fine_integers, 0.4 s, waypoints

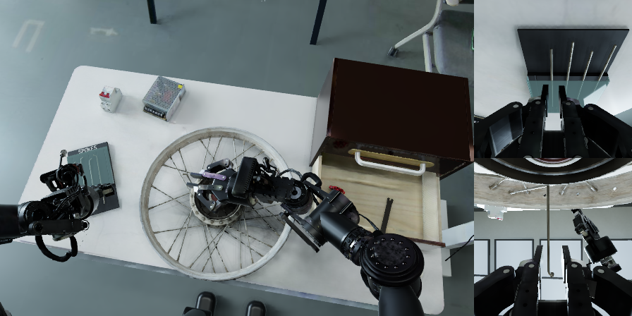R 383 144 164, 10 91 -40, -99 11 0, 21. L 343 427 56, 46 23 -86, -46 89 -1, 16. Camera 155 -5 950, 36 7 -93, 18 -98 0
38316,14443,16390,-14029,15761,9221,2149,34274,42683,5554,-6205,25379,1629,1587

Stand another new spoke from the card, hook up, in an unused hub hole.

38201,8816,18473,-12947,16995,9447,3002,34203,42495,2249,-6161,25408,1595,1588
